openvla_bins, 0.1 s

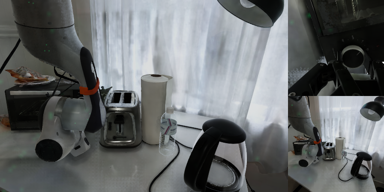R -280 111 783, -10 -10 99, 26 -96 -7, 38. Camera 440, 4 -94 -33

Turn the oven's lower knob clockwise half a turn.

128 128 128 124 125 162 82
